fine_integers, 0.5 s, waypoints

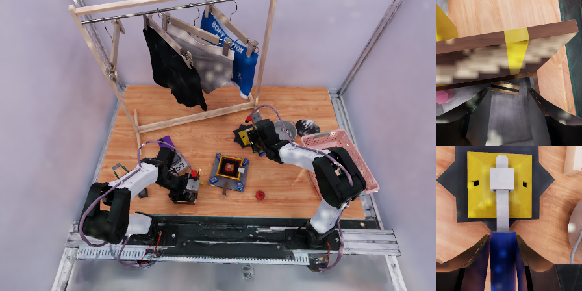R 393 -109 48, 71 23 -67, 40 -91 11, 26. L 154 168 29, -13 -71 -69, -99 16 2, 39. Camera -165 40 956, 51 2 -86, 2 -100 -1
39341,-10918,4836,-27370,-6538,-12457,2563,15351,16753,2856,15832,-18521,6493,3929

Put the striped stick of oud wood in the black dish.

39320,-10909,4836,-27380,-6528,-12463,0,15950,16454,2436,15857,-18683,6677,3900
